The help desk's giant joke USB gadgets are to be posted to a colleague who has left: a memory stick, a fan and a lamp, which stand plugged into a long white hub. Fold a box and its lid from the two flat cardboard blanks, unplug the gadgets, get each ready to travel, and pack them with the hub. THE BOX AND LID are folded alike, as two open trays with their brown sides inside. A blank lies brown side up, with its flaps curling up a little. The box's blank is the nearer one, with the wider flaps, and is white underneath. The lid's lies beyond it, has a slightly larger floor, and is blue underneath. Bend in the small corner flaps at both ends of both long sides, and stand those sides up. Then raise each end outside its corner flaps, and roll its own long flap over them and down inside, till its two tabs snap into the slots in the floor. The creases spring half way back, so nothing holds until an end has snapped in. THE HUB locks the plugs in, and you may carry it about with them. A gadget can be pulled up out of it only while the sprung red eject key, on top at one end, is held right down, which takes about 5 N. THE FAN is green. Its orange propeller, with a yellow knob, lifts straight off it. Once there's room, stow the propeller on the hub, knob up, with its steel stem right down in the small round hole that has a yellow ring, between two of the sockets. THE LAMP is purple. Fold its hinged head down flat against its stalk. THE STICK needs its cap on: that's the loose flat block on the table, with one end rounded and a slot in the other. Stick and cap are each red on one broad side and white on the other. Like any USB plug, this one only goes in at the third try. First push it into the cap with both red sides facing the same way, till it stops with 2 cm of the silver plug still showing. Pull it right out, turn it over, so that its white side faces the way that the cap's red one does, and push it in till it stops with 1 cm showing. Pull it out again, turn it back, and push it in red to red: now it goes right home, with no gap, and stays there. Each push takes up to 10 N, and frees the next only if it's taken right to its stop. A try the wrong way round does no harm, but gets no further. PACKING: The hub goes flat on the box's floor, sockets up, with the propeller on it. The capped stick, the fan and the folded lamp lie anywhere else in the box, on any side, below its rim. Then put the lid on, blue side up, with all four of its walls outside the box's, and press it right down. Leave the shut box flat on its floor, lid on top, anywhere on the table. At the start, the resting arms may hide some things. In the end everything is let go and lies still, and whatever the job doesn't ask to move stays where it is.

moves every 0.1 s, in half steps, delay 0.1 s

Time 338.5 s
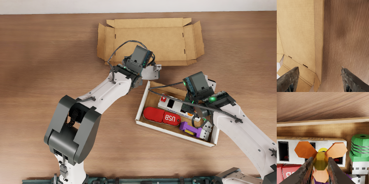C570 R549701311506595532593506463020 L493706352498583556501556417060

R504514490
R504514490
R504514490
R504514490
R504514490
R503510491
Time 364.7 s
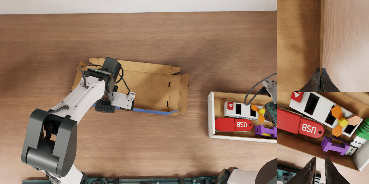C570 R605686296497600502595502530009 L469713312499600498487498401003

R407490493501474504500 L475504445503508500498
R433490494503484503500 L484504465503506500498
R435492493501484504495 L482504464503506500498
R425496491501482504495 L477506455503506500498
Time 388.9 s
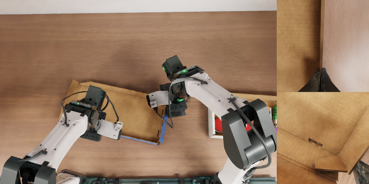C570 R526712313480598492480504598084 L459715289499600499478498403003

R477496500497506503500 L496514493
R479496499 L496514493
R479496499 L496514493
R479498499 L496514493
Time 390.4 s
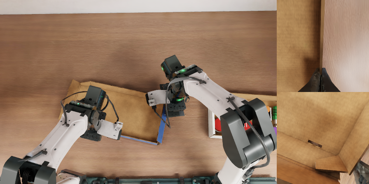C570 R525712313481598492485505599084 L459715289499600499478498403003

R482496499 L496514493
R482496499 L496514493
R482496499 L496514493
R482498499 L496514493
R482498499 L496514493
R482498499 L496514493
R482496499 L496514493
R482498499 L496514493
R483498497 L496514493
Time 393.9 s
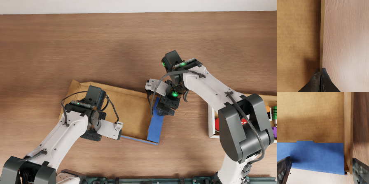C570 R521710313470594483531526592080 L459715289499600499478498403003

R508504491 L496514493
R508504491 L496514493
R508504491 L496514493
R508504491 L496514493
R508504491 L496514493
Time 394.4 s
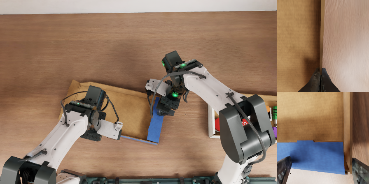C570 R521710313469594485532525591080 L459715289499600499478498403003

R507504493 L496514493
R506504494 L496514493
R508504497494516494515 L496514493
R511506497489532492515 L496514493
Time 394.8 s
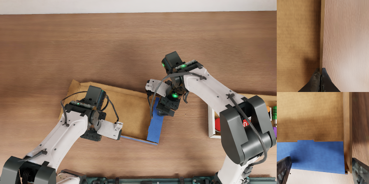C570 R521710313470594485533525591083 L459715289499600499477498403003

R514506500486544489508 L496514493
R514504503484550488500 L496514493
R517502505486554486500 L496514493
R517502508486556486500 L496514493
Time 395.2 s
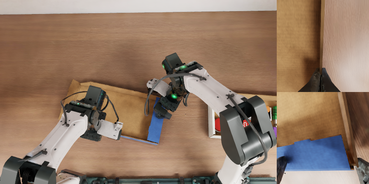C570 R522710311471594483551530581094 L459715289499600499477498403003

R514500511487556487483 L496514493
R512498514487556487483 L496514493
R512498517488556489474 L496514493
R512498520490556487482 L496514493
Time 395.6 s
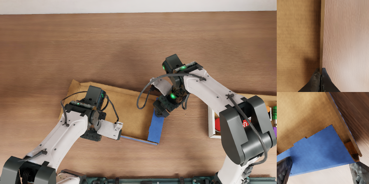C570 R522711309471594481574534558070 L459715289499600499477498403003

R513498521490556487481 L496514493
R513500524491556486489 L496514493
R513500524491558486487 L496514493
R513500524493558485491 L496514493
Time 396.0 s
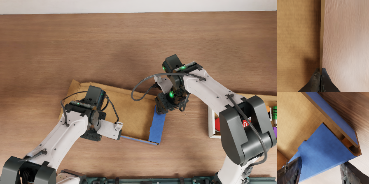C570 R522711309471594480587535534048 L459715289499600499477498403003

R515500525493558485490 L496514493
R515500525491558486494 L496514493
R515500525491560486492 L496514493
R512500522491560486494 L496514493
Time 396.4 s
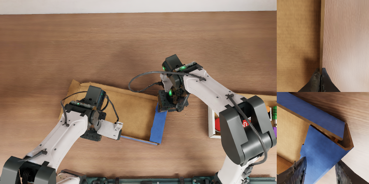C570 R522711309472594481595530506036 L459715289499600499477498403003

R512500522491560486493 L496514493
R512498522490560487500 L496514493
R512498522496544490495 L496514493
R512498522501526493500 L496514493
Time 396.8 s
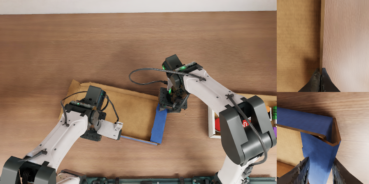C570 R522711309472594481595525481030 L459715289499600499477498403003

R512498522504514496500 L496514493
R512498522506508497500 L496514493
R512498522507506496500 L496514493
R510498521507504496500 L496514493
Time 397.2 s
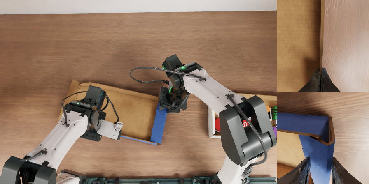C570 R522711310472594481594523474029 L459715289499600499477498403003

R512498522506504497500 L496514493
R512498522507504496500 L496514493
R512498522507504496500 L496514493
R512498522507504496500 L496514493
R513498524507504496500 L496514493
R512498522507504496500 L496514493
R512498522507504496500 L496514493
R513498524507504496500 L496514493
R513498524507504496500 L496514493
R513498524508504497500 L496514493
R512498522507504496500 L496514493
R512498522507504496500 L496514493
R512498522508504497500 L496514493
R513498524507504496500 L496514493
R515498522507504496500 L496514493
R513498524507504496500 L496514493
R512498522507504496500 L496514493
R512498522508504497500 L496514493
R513498524508504497500 L496514493
R513498524507504496500 L496514493
R512498522506502497500 L496514493
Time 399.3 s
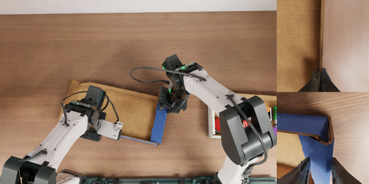C570 R522711310472594482594523473029 L459715289499600499477498403003

R512498522507502496500 L496514493
R512498522508502497500 L496514493
R512498522507502496500 L496514493
R512506522507502496500 L496514493
R512516522508502497500 L496514493
R512522522506502497492 L496514493
R513528521506502497492 L496514493
R513526521504502496495 L496514493
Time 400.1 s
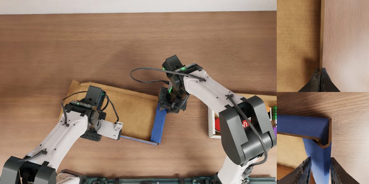C570 R522712310471594483593524473022 L459715289499600499477498403003

R512522520504502496500 L496514493
R513518518503502494500 L496514493
R513520515507500484500 L496514493
R514520511511498472500 L496514493
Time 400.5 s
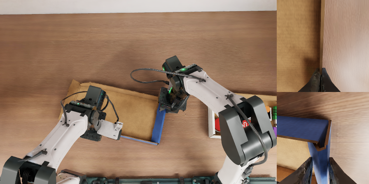C570 R522713310471594483593524473022 L459715289499600499477498403003

R516520510512498462492 L496514493
R516516507513498457493 L496514493
R516512510515498459492 L496514493
R514508508513498457495 L496514493
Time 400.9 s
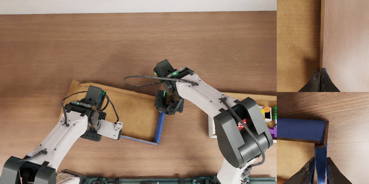C570 R522714309487599489597510477015 L459715289499600499477498403003

R513506510508500469487 L496514493
R512506511505500480488 L496514493
R509504511503498491493 L496514493
R506504511501498493493 L496514493
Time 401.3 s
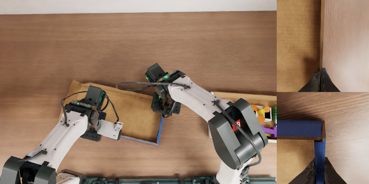C570 R523715309499600493597499477009 L459715289500600499477498403003

R507504510501498493493 L496514493
R507504510501498493493 L496514493
R507504510501498493493 L496514493
R507504510501498493493 L496514493
R507504510501498493493 L496514493
R506504511501498493493 L496514493
R507504510501498493493 L496514493
R507504510 L496514493
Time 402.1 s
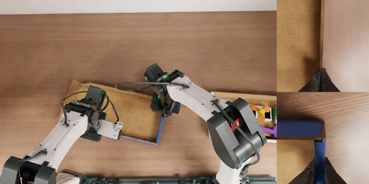C570 R522715309501600493597498477009 L459715289500600499477498403003

R507504510 L496514493
R507504510 L496514493
R507504510 L496514493
R507504510 L496514493
R507504510 L496514493
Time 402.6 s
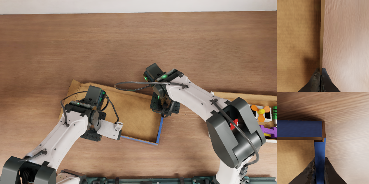C570 R522715309502600493597497477009 L459715289500600499477498403003

R507504510 L496514493
R507504510 L496514493
R504504507 L496514493497496503523
R504504504501498499493 L496514493497496503523
R501504501499500499493 L496470496499496501516
R500504500 L497420509
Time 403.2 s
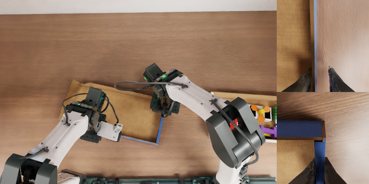C570 R522715309502600493597497477009 L459717287499600495477495403024

L491404524510474498500
R501504504 L482410538516452498500
R501504504 L465434542516426498492
R501504504 L454448542514410497492
